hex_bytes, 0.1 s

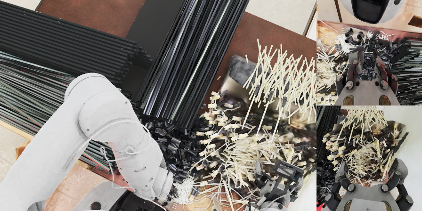R 358 968 42, 35 57 74, 91 -3 -41, 120. L -23 1104 -7, -3 100 -9, -94 0 33, 22. Camera 1216, 0 97 24, 100 0 0

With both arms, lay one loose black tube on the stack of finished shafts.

8008008008008008000007DC8987CF813858790D2D
